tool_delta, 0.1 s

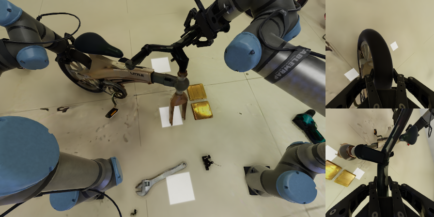R 101 399 463, -51 82 24, -62 -55 56, 36. L -450 552 519, 4 93 37, 36 -36 86, 57. Camera 814, 1 93 37, 100 -1 0

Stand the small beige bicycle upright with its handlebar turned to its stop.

R511501498499500497464 L500496497497499500460
